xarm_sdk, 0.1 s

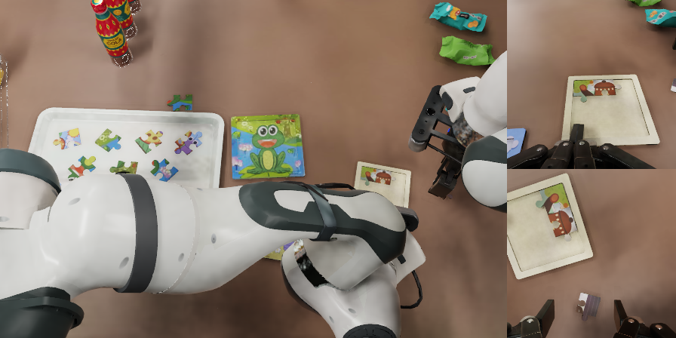R 380 -348 53, -1 -2 -100, 89 -47 0, 65. L 324 -201 20, 76 -15 -64, -20 -98 0, 0. Camera 8 -14 861, 42 3 -91, 4 -100 -1
right.set_servo_cartesian([380.5, -348.5, 52.6, -179.9, 1.4, 62.3])
right.set_gripper_position(630)
left.set_servo_cartesian([324.2, -201.5, 19.6, 179.9, -50.4, -11.4])
left.set_gripper_position(0)

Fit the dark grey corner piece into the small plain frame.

right.set_servo_cartesian([372.7, -367.9, 27.4, -179.9, 0.2, 48.1])
right.set_gripper_position(850)
left.set_servo_cartesian([321.7, -196.4, 14.5, 180.4, -49.8, -11.7])
left.set_gripper_position(3)
